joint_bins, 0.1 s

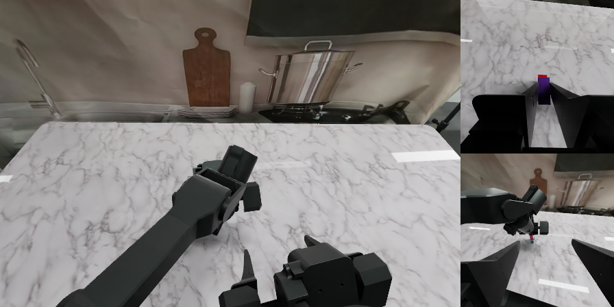R joints 41 56 59 -31 25 13, 283 -75 296, 88 21 -42, 22 -98 -1, 86. L joints -29 119 102 -45 -20 -33, 471 26 123, 56 8 -82, 15 -99 0, 17. Camera 165 -6 621, 68 -1 -73, -1 -100 0

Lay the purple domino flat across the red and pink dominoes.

128 128 128 128 128 128 255 128 129 129 128 128 128 43
